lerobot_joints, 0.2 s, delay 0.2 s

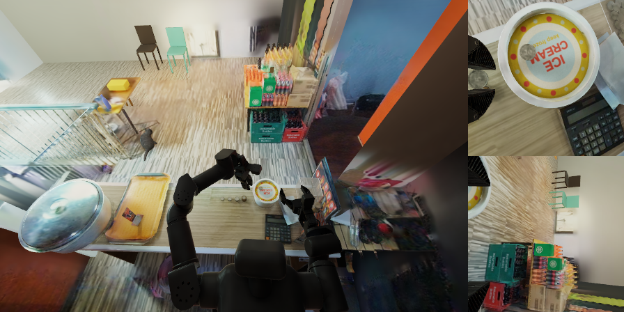R joints 2 -8 -11 -159 -21 77 0, 478 -222 219, 96 14 -25, 15 -99 1, 105. L joints -103 20 -103 -72 34 19 -74, 524 4 148, -15 -31 -94, -90 45 -1, 24. Camera -42 60 1149, 62 3 -78, 1 -100 -3
{"right_j1.pos": 1.7, "right_j2.pos": -8.4, "right_j3.pos": -11.0, "right_j4.pos": -159.1, "right_j5.pos": -20.9, "right_j6.pos": 76.8, "right_j7.pos": 0.0, "right_grip.pos": 100, "left_j1.pos": -103.2, "left_j2.pos": 20.3, "left_j3.pos": -103.2, "left_j4.pos": -71.7, "left_j5.pos": 34.2, "left_j6.pos": 19.1, "left_j7.pos": -74.4, "left_grip.pos": 23}

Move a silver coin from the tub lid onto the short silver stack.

{"right_j1.pos": 1.7, "right_j2.pos": -8.4, "right_j3.pos": -11.0, "right_j4.pos": -159.1, "right_j5.pos": -20.9, "right_j6.pos": 76.8, "right_j7.pos": 0.0, "right_grip.pos": 100, "left_j1.pos": -99.7, "left_j2.pos": 31.7, "left_j3.pos": -106.7, "left_j4.pos": -80.2, "left_j5.pos": 32.1, "left_j6.pos": 16.9, "left_j7.pos": -68.6, "left_grip.pos": 18}
